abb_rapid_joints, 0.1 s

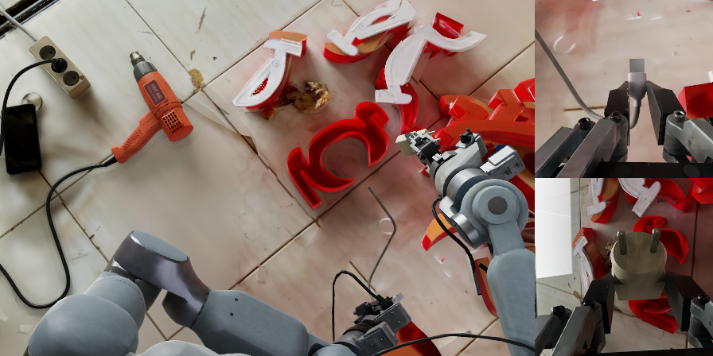R joints -22 59 -25 86 125 -21 45, 589 -14 279, 43 48 -77, -22 -77 -60, 39. L joints 41 -78 62 -88 -62 15 -66, 332 -130 116, 64 -19 -74, -41 -90 -12, 15. Camera 111 34 1451, 24 13 -96, 49 -87 0
T_ROB_R: MoveAbsJ [-21.5,58.9,-25.4,86.1,124.9,-21.1,45.3], vmax, fine, tool0;
T_ROB_R: g_MoveTo 38.8;
T_ROB_L: MoveAbsJ [40.5,-78.0,61.5,-88.4,-62.2,15.3,-66.3], vmax, fine, tool0;
T_ROB_L: g_MoveTo 15.2;

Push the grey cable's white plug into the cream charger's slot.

T_ROB_R: g_MoveTo 0.0;
T_ROB_L: MoveAbsJ [39.8,-75.3,61.8,-89.7,-57.6,15.0,-65.7], vmax, fine, tool0;
T_ROB_L: g_MoveTo 0.0;
